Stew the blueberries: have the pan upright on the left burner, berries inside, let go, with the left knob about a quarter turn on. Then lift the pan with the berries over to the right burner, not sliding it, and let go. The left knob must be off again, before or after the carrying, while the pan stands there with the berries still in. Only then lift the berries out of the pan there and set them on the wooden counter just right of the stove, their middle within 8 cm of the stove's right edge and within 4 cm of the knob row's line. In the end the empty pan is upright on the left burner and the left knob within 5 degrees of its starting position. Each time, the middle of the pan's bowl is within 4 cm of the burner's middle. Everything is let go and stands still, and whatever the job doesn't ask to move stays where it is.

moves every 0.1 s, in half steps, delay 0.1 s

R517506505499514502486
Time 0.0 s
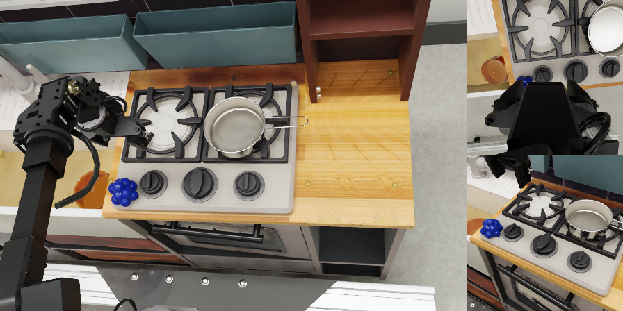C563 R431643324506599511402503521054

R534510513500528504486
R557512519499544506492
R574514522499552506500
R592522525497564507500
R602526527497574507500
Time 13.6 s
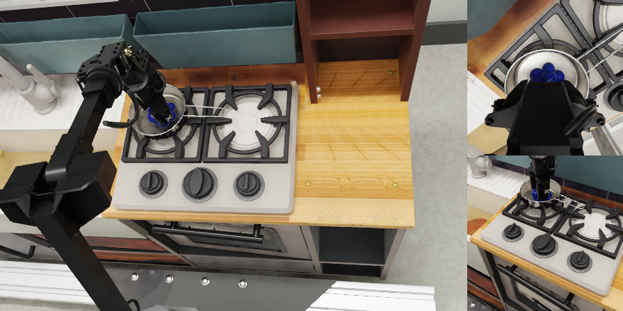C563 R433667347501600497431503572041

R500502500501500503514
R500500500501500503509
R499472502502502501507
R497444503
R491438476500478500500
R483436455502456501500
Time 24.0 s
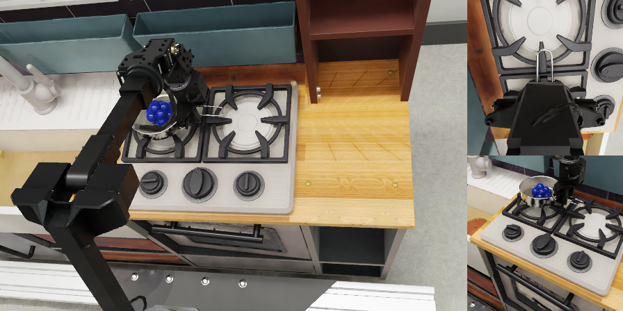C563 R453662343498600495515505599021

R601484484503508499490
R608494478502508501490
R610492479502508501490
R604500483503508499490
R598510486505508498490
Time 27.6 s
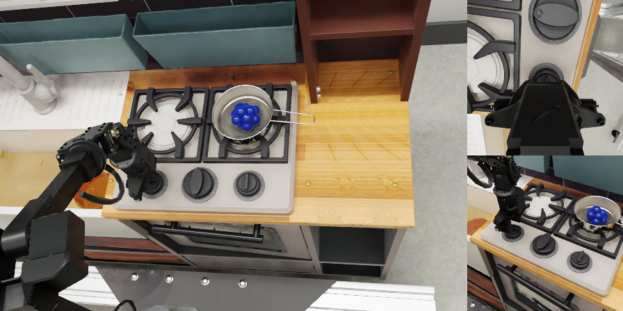C563 R428672318499600498498502600032

R496502500
R495498502
R495498502
R495498502
R495498502
hold
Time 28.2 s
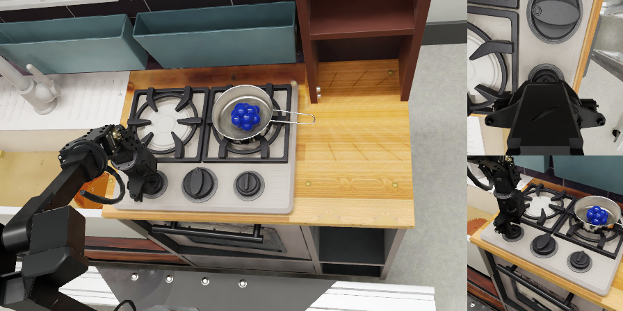C563 R428673318498600498499502600032

hold
hold
R500500500500500500468
R500500500500500500468
R499502502502500501480
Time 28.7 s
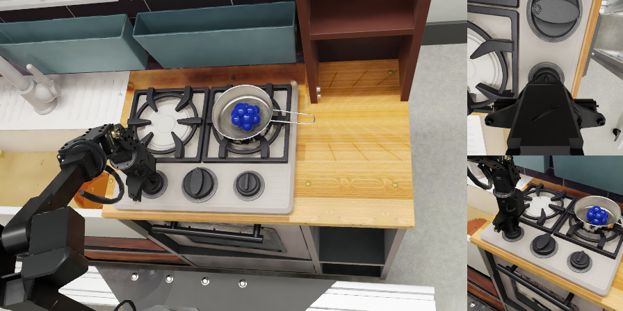C563 R427673318498600497500503600006

R499502502500500500495
R501500503502500501494
R501500503502500501494
R500498504503476499494
R498496510504452500494
R499498506502426501494
R503500499498406499494
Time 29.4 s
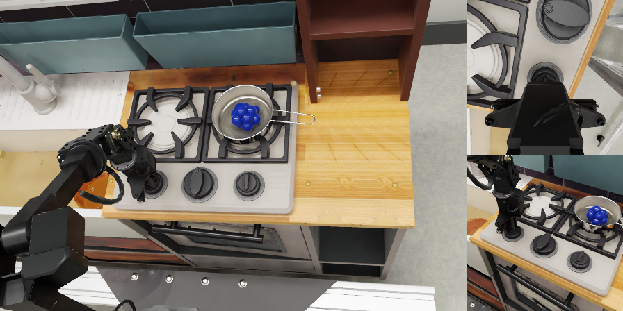C563 R428673318499600497469503595007

R500500500500398500494
R499500502500394500494
R501500503500396500494
R499500502500398500494
R499500502500418500494
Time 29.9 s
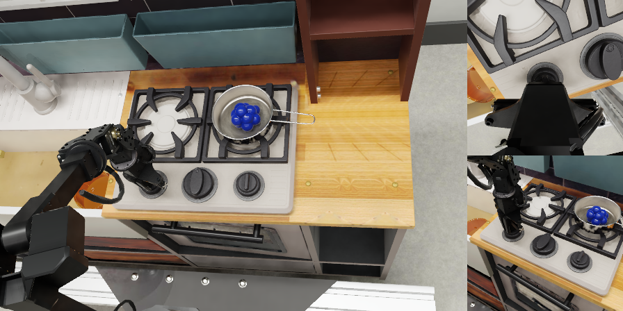C563 R429673318502600497405503530007

R499500502500436500494
R499500502500460500494
R498500504500480500494
R499500502500490500494
R498500504500494500494
